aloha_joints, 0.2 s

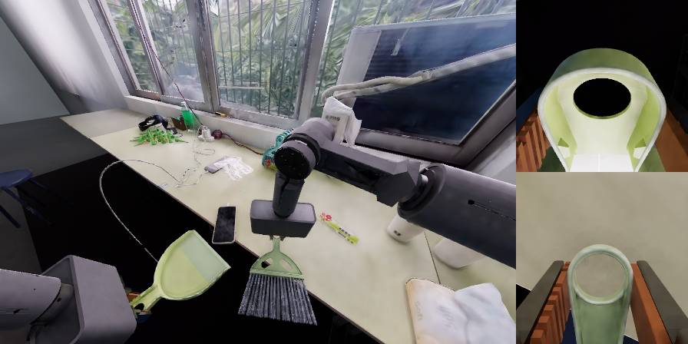R joints 54 107 -36 88 89 58, 586 -56 62, 17 -2 -98, -10 -100 0, 23. L joints -62 40 -117 80 -85 -28, 436 239 64, 16 -15 -98, 64 77 -1, 37. Base. Camera 358 2 458, 81 -1 -59, -1 -100 1
[-1.087, 0.691, -2.042, 1.400, -1.486, -0.486, 0.55, 0.937, 1.873, -0.623, 1.529, 1.561, 1.021, 0.34, 0.000, 0.000, 0.000]

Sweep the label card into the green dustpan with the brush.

[-1.087, 0.691, -2.042, 1.400, -1.486, -0.486, 0.00, 0.937, 1.872, -0.624, 1.529, 1.561, 1.022, 0.00, -0.005, -0.008, 0.017]
